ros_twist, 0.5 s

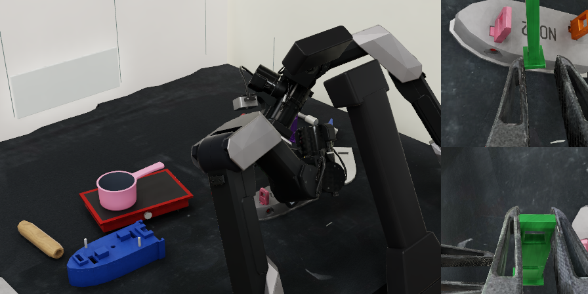R 328 5 143, -13 79 -60, 77 -30 -56, 22. L 251 -6 118, 78 -31 -55, -5 -90 43, 22. Camera -491 881 843, 64 -60 -49, -68 -73 0

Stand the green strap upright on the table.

right_twist: {linear: {x: 0.000, y: 0.000, z: 0.000}, angular: {x: 0.00, y: 0.00, z: 0.00}}
right_gripper: {position: 0.007}
left_twist: {linear: {x: -0.005, y: -0.001, z: 0.003}, angular: {x: 0.00, y: 0.00, z: 0.00}}
left_gripper: {position: 0.023}
